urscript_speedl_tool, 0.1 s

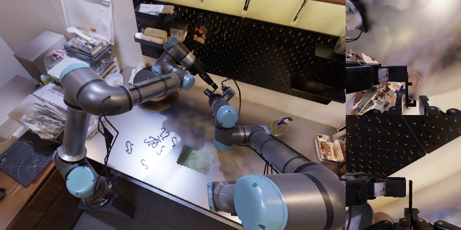R 201 766 645, -2 56 83, 74 56 -36, 4. L 215 738 683, 74 57 -36, 0 54 84, 27. Camera 1038, 0 83 56, 100 0 0

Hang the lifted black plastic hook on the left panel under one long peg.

speedl(in_tool([-0.002, 0.001, -0.008, 0.00, 0.00, 0.00]), a=5) # right
rq_move(255) # right
speedl(in_tool([0.004, -0.044, -0.204, 0.00, 0.00, 0.00]), a=5) # left
rq_move(179) # left
